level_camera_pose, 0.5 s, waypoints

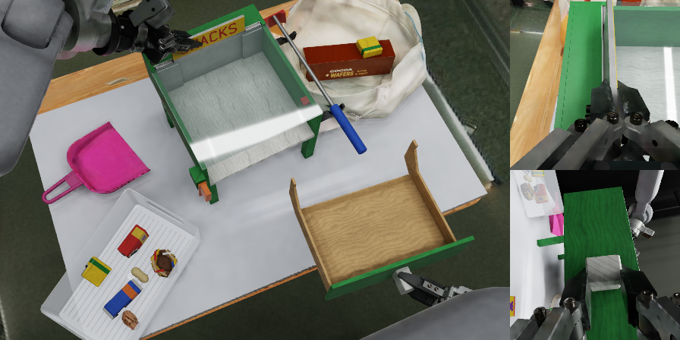R 213 775 152, -88 3 48, 1 -100 7, 26. L -99 780 566, 68 64 36, 46 0 -89, 5. Camera 979, 0 92 39, 100 0 0
R553694288412503548501400507026 L475695391568564536546500411005

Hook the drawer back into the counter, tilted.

R537694288408517536491403523000 L475695391568564536546500411000
